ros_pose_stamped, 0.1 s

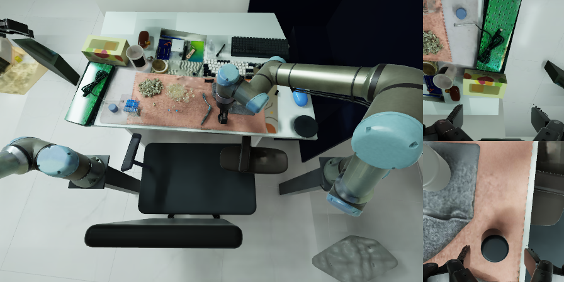R 266 -38 72, 0 1 -100, -100 0 0, 72. L 374 657 431, 52 -1 -86, 0 100 -1, 88. Camera -176 15 957, 33 0 -94, 1 -100 0
right_pose: {position: {x: 0.2658, y: -0.0384, z: 0.0716}, orientation: {x: -0.708, y: 0.706, z: 0.001, w: 0.004}}
right_gripper: {position: 0.0721}
left_pose: {position: {x: 0.3742, y: 0.6570, z: 0.4309}, orientation: {x: -0.001, y: 0.963, z: -0.003, w: 0.269}}
left_gripper: {position: 0.0876}

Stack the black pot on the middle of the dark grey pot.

right_pose: {position: {x: 0.2670, y: -0.0382, z: 0.0613}, orientation: {x: -0.708, y: 0.706, z: 0.001, w: 0.003}}
right_gripper: {position: 0.0723}
